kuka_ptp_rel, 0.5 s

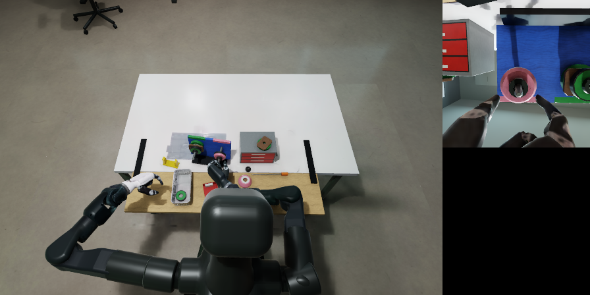R joints -70 -17 90 5 -102 20 37, 532 67 134, 97 -14 -20, 14 99 -1, 48, tips 8 84 176, 8 150 189, -5 90 119, -23 94 124, -42 95 121. L joints -27 87 -31 -17 -21 7 -20, 368 327 174, -15 -48 -87, 97 -24 -4, 37, tips -14 107 165, -14 168 173, 1 110 113, 22 112 112, 38 116 113. Camera -89 12 1257, 53 4 -85, 4 -100 -1

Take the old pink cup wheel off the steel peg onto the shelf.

R: PTP_REL {A1 2.10, A2 0.46, A3 -3.49, A4 0.29, A5 -2.16, A6 -3.46, A7 -0.32}
R: GRIP(44.7)
L: GRIP(41.9)
